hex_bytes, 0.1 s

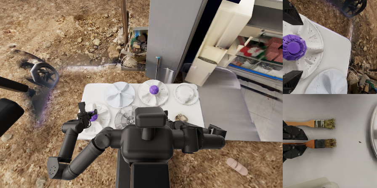R 232 1362 401, -2 96 27, 100 0 10, 13. L -426 1214 485, -15 77 63, 97 0 23, 108. Camera 1383, 2 88 48, 100 -2 0

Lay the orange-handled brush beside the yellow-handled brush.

800800800800800800FFF800800800800800800012
